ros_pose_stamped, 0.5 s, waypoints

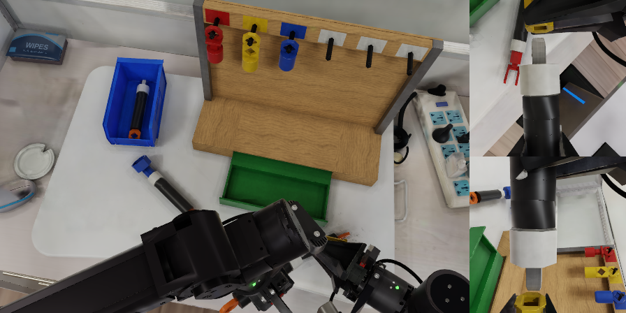R 275 -96 186, 42 90 -16, 24 6 97, 19. L 212 -30 205, 9 -33 -94, -66 -73 19, 24. Camera 120 1 817, 40 8 -91, 19 -98 0
right_pose: {position: {x: 0.2749, y: -0.0957, z: 0.1858}, orientation: {x: 0.235, y: 0.724, z: 0.644, w: 0.079}}
right_gripper: {position: 0.0186}
left_pose: {position: {x: 0.2124, y: -0.0300, z: 0.2047}, orientation: {x: 0.925, y: -0.339, z: 0.102, w: 0.141}}
left_gripper: {position: 0.0240}

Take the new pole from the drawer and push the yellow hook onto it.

right_pose: {position: {x: 0.2765, y: -0.0933, z: 0.1878}, orientation: {x: 0.237, y: 0.725, z: 0.641, w: 0.084}}
right_gripper: {position: 0.0000}
left_pose: {position: {x: 0.2116, y: -0.0310, z: 0.2056}, orientation: {x: 0.925, y: -0.339, z: 0.102, w: 0.141}}
left_gripper: {position: 0.0000}
